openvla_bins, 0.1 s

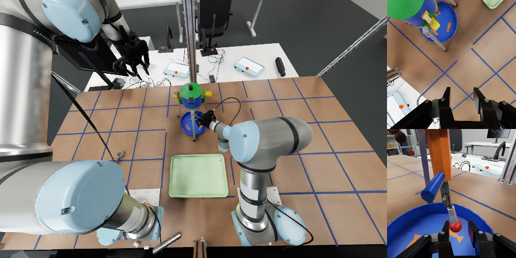R 28 -98 851, -60 -40 69, 72 -65 25, 32. L -245 -263 532, 5 37 93, -69 68 -23, 39. Camera 813, -5 -41 -91

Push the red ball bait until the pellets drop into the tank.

129 127 128 128 130 131 92 128 128 128 128 128 128 116
